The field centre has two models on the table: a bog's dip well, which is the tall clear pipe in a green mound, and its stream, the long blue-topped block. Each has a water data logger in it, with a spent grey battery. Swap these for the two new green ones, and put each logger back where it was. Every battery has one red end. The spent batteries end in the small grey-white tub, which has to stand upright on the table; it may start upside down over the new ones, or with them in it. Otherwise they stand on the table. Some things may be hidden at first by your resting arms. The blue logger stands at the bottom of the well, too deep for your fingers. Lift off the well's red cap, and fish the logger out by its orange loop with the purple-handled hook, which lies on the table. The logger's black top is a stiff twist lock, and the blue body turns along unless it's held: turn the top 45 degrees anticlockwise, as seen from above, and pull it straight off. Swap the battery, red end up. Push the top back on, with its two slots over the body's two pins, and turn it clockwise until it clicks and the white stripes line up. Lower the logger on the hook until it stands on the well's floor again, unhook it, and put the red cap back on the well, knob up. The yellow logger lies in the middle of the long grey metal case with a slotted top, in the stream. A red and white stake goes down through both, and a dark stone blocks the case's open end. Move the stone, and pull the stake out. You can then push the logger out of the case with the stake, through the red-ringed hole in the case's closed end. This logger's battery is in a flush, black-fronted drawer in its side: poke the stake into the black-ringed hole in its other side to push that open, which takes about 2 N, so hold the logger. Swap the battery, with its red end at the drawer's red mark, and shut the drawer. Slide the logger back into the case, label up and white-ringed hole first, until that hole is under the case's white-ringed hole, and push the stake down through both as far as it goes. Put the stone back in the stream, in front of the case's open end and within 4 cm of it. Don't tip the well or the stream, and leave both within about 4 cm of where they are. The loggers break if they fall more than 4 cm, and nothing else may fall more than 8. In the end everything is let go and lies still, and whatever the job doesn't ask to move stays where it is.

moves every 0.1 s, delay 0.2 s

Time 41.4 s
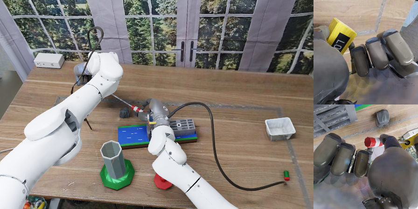C549 R480692404437570535440486421014e553660280 L432687427488596475420506559040e442613323

R492494499 L509504497
R492494499 L509504497
R496494496 L509504497
R499494493 L509504497
R502495491 L509504497
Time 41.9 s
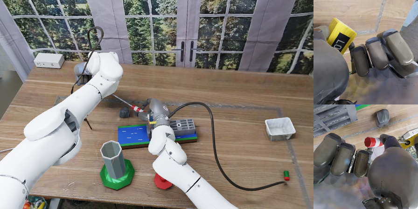C549 R481692404437570535440486421014e553660280 L433687427488596475420506560040e442613323

R502497490 L506502499
R502501493 L498499502
R498502495 L495497502
R496502496 L496497502
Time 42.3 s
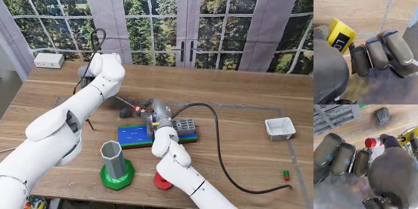C549 R483690402437569535441486421015e556661278 L436689425490596473421509561040e443613323

R497502496 L498498501
R497502497
R498501498
hold
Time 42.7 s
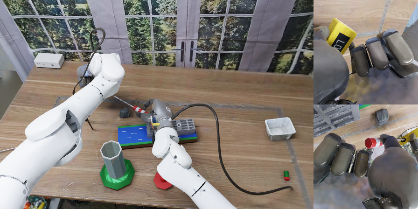C549 R482690401436569535441486420015e556661277 L435688426489596473421508560040e442613323

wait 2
R500500501500502501490
R500501503500503501490
R501500503
R503500503
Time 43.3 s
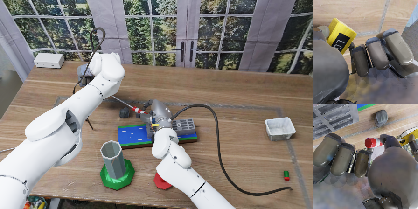C549 R482690401436568535441485421015e556661277 L435688426489596474421508560040e442613323

R503499503
R502499503
R502498503
R503498503
R502498502
R502498502
R501499501
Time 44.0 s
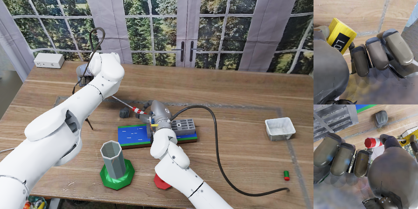C549 R482691401436568535440485421014e555661277 L435688426489596474421508560040e442613323

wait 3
R503499499
R505499497
R504500497
R501502497 L497499501
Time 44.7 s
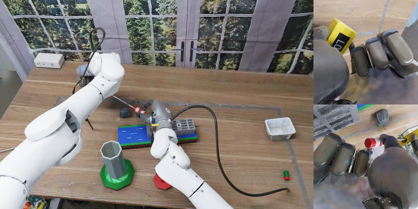C549 R483690402436568536440485422014e555661277 L435688426490596473421508560040e442613323

R500504497 L496499501
R500504497 L497499501
R500504497 L497499501
R500504497 L497499501
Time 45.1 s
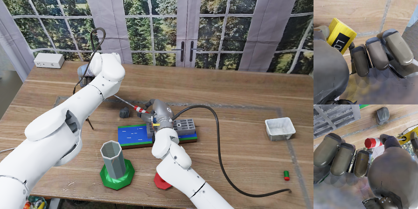C549 R483689402436568537440485422014e555662276 L436688426490596473421509561040e442613323

R500503498
R500502499
hold
hold
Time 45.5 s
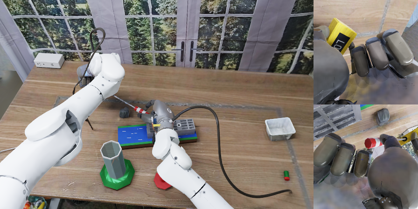C549 R484690401436568536440485422014e556662276 L435688426490596473421508560040e442613323

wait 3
R500500501
R500500502
R499500503
R497498504
R495497504
R494497504
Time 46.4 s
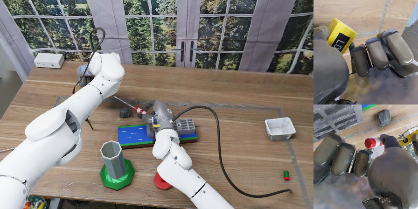C549 R484691401436568536440485422014e556661276 L435688426490596473421508560040e442613323

R494498504
R494497504
R496497503 L502501499
R498497502 L503502499
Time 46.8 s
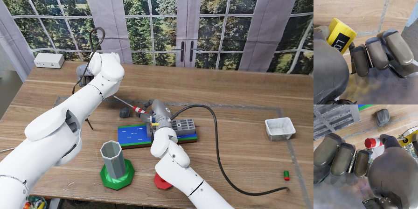C549 R482691402436568536440485422014e554661277 L435688426489596474421507560040e442613323

R498497502 L504502499
R498496502 L503501499
R498496502 L503501499
R498496501 L503501499
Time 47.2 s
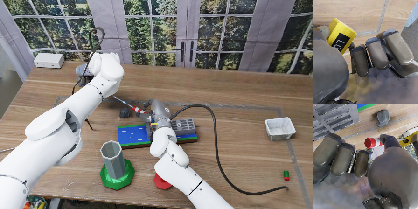C549 R482691403436569535440485422014e554661278 L434687426489596474420507560040e442613323

R498496501 L503502499
R498496501 L502502499
R498496501 L503501499
R498496501 L503501499
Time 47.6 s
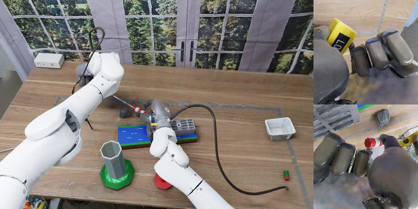C549 R482691403437569536440485422014e554661278 L434687426489596474420507560040e442613323

R498496501 L502501499
R498496501 L502501499
R498497501 L502502499
R498497501 L502502499
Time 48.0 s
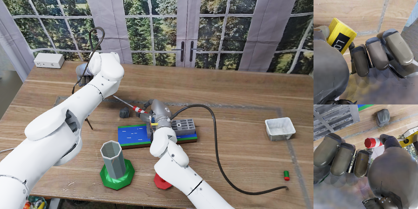C549 R482691403437569536439485422014e554661278 L434687426489596474421507560040e442613323

R498497501 L502502499
R498497501 L502501499
R498497501 L502501499
R501496498 L502501499
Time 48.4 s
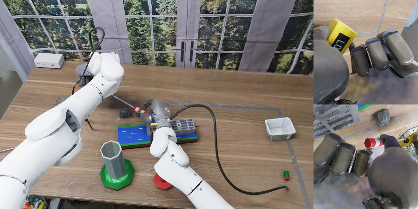C549 R482691403437569536439485422014e554661278 L434687426489596474420507560040e442613323

R504496496 L502502499
R507496494 L502502499
R509498493
R507501495 L497499501
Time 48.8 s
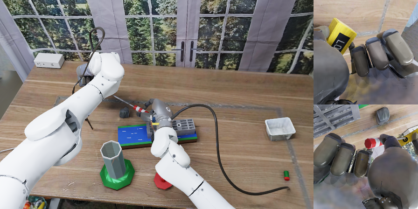C549 R483690402436568536440485422014e555661277 L435688426490596473421508560040e442613323

R505504498 L496498501
R502505499 L496498501
R501504501 L497499501
R499504501 L497500501
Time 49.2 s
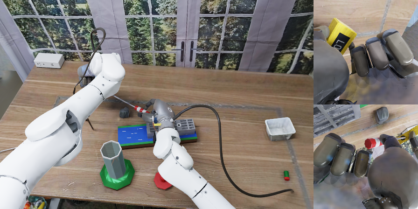C549 R484688401436568536440485421014e557662276 L436688426490596473421509561040e443613323

R499503502 L499499501
R499502501
R501502501
R501502500
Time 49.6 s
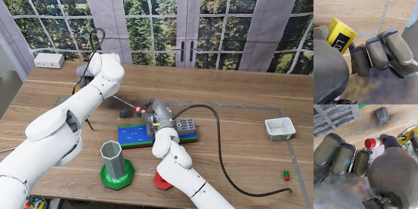C549 R483689401436568536440485421014e556661277 L435688426489596473421508560040e443613323

R502503500
R502503500
R502503500
R502502500
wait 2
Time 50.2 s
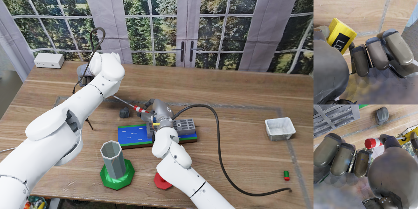C549 R483689402436568536440485421014e556661277 L435688426489596474421508561040e443613323

R502500501
R503499502
R503498502
R503497503
R502498503
R501498502
R501499501
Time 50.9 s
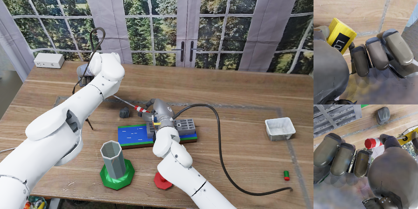C549 R484689402436568536440485421014e556661277 L435688426489596474421508560040e443613323

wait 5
R499497501
R498495501
R497496502
R494498502
R493500502
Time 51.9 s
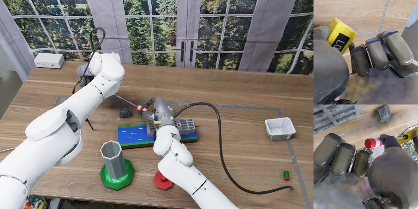C549 R484688403436568536440485422014e556661278 L435688426489596474421508560040e443613323

R493501502
R493500503
R493499503
R495499502
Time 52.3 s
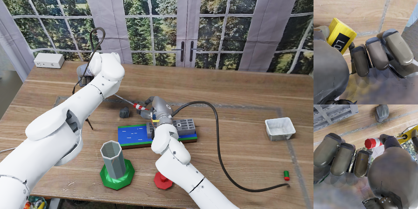C549 R483688404436568536440485422014e555660279 L435688426489596474421508560040e443613323

R497499500
hold
hold
hold
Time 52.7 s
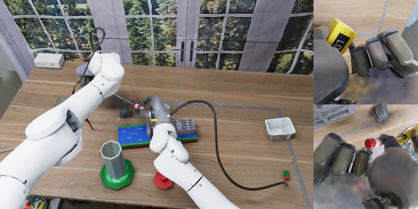C549 R482688405436568536440485422014e553660280 L435688426489596474421508560040e443613323

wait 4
R495500503
R491500505
R489500507
R488500507 L501501499
R487498507 L504502498
R485496507 L507502498
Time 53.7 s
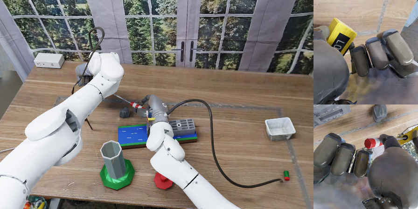C549 R479689407437569536439485422014e551659282 L433687426489596474420507560040e442613323

R488495505 L510504497
R489494501 L512505497498502498490
R497492495 L513505497498502498490
R504492490502498502490 L513505497498502498490
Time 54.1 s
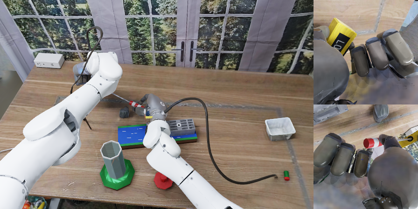C549 R478690409438570536438485423013e548658284 L431686427488596475420505559040e442613323

R514494484 L513504498
R519498480 L508502499
R518502481
R517505485 L495497502
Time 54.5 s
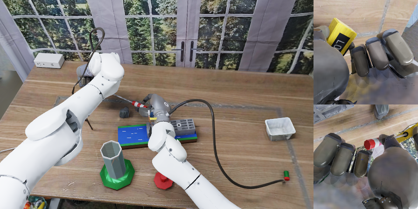C549 R481687407437568538439486422013e552660281 L435688426490596473421509560040e443613323

R510505491 L495498501
R507503497 L496499501
R504502499 L498499500
R504503500
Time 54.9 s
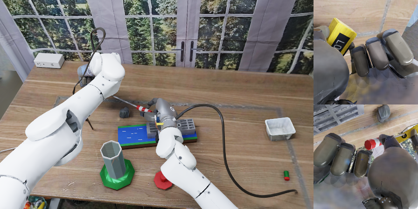C549 R486687401436567536440486421013e558661276 L436688426490596473421509561040e443613323

R504504500
R504503500
R503503500
R502502500
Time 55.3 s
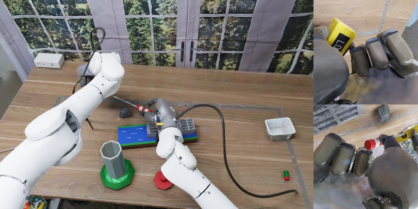C549 R486687401436567536440486421013e558662275 L436688426490596473421508561040e442613323

hold
hold
hold
hold
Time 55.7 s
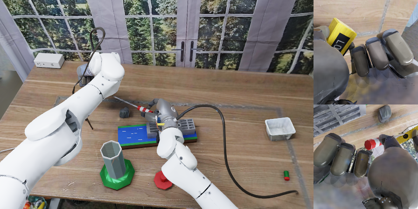C549 R487688401436568536440485421013e559662275 L435688426490596473421508561040e441614323

L495509498501501499490
L490518496501502499490
L484532491500503499490
L483538490501505499490
L483538489501505499490
L484536489500504499490
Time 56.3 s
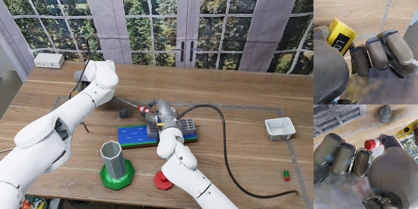C549 R487688401436568536440485421013e559662275 L431695425489596475423508564040e434619321

L491527493500503499490
L495521496
L499517499
L501517499
